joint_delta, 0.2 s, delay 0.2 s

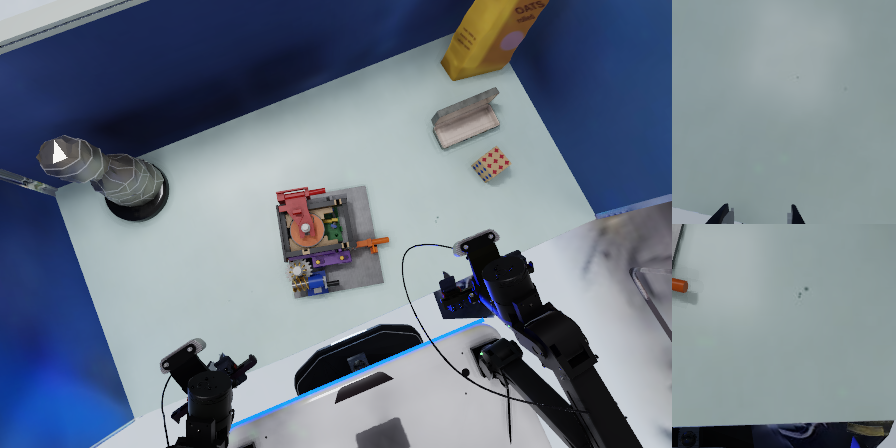R joints 9 55 61 -68 4 9, 221 -282 196, 47 -1 -88, -2 -100 0, 86. L joints -27 61 60 -63 -16 -39, 234 228 182, 48 4 -88, 22 -97 7, 26. Camera 284 -35 968, 14 -6 -99, -37 -93 0

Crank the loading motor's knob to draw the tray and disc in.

R500500500500500500501 L605467499491569684501
